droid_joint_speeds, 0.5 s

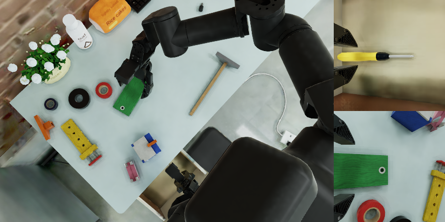R joints -64 -37 89 -79 -22 15 53, 462 -59 44, -10 50 -86, 98 21 0, 88. L joints -9 17 -96 -63 87 -10 47, 79 54 -264, 22 0 -98, 0 -100 0, 35. Camera 199 22 998, 11 -12 -99, -73 -69 0

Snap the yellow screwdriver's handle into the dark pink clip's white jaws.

[0.00, 0.00, 0.00, 0.00, 0.00, 0.00, 0.00, 0.18, 0.01, -0.10, 0.02, 0.22, 0.02, 0.01, -0.12, 0.66]
